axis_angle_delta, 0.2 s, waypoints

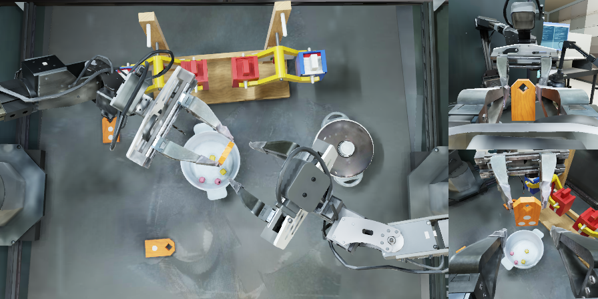R 44 -32 264, 46 78 -43, 86 -51 -1, 53. L 66 6 278, -48 -87 9, -87 48 1, 33. Camera -2 -9 857, 12 1 -99, 1 -100 -1

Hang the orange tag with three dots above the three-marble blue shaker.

right position: -0.4 -3.3 3.7; rotation: -0.10 -0.87 0.48 0.5; gripper: 5.4
left position: 0.0 0.0 0.1; rotation: 0.71 0.61 -0.36 0.2; gripper: 0.0
